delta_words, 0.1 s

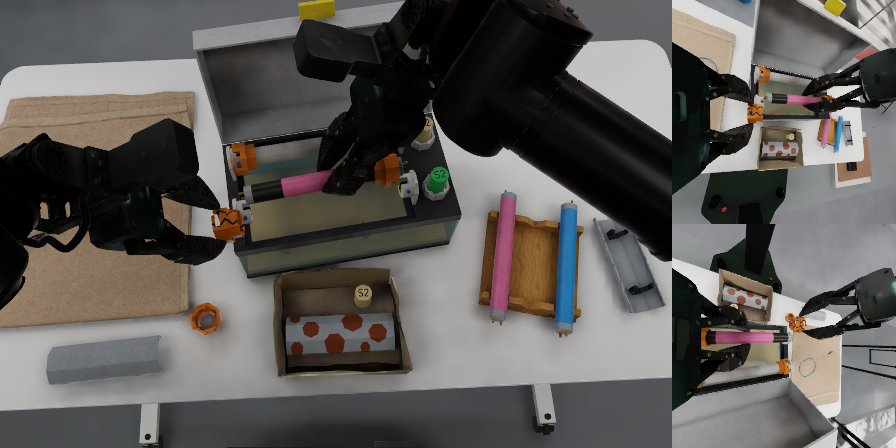R -17 632 348, -48 87 -15, -17 7 98, 24. L -151 633 285, 46 86 23, 22 14 -97, 41. Camera 824, -1 91 41, 100 1 0

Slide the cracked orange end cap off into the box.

R right 6 up 7 tipnear 2 cw 8 close 6 L right 15 down 9 near 18 tipnear 1 ccw 8 tipright 1 close 5
